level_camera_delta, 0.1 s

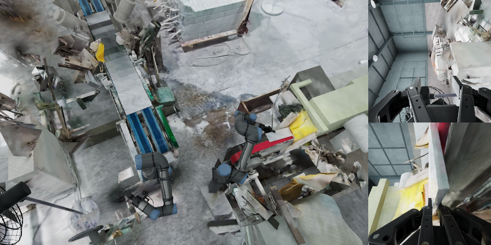R 1002 2273 1042, 92 0 -39, 0 100 0, 11. L -410 1796 342, -82 0 57, -1 100 -1, 60. Camera 2627, 2 89 45, 100 -2 0

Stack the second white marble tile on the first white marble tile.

R500497500500500500489 L500500500500500500501
